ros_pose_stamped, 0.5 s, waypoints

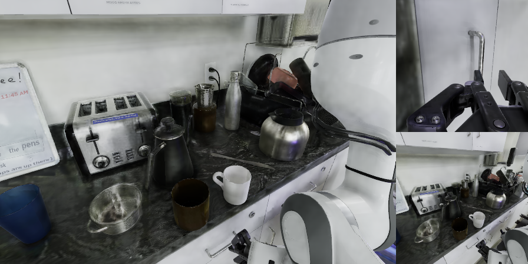R 238 413 -97, 69 0 -72, -72 0 -69, 26. Camera 45 633 434, 75 -44 -49, -52 -85 -3
pose: {position: {x: 0.2383, y: 0.4129, z: -0.0973}, orientation: {x: -0.655, y: 0.657, z: -0.265, w: 0.264}}
gripper: {position: 0.0259}

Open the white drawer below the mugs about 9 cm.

pose: {position: {x: 0.2557, y: 0.4145, z: -0.1117}, orientation: {x: -0.648, y: 0.653, z: -0.280, w: 0.274}}
